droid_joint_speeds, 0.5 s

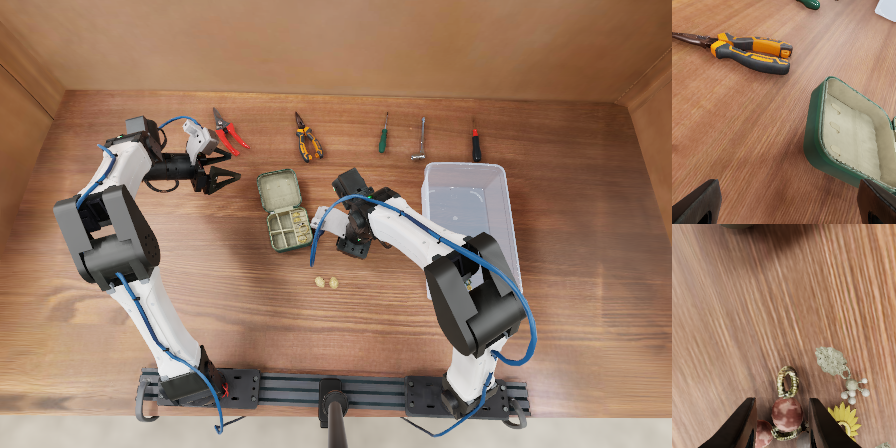R joints 32 113 73 -40 -8 -42, 318 -25 23, 6 20 -98, 96 -28 0, 26. L joints 18 131 99 -53 60 71, 471 255 95, 33 -81 -48, -86 -47 20, 68. Camera 31 -4 857, 37 1 -93, 3 -100 0

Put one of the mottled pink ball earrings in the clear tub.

[0.01, 0.01, 0.01, -0.01, 0.01, 0.00, 0.77, 0.00, 0.00, 0.00, 0.00, 0.00, 0.00, 0.28]
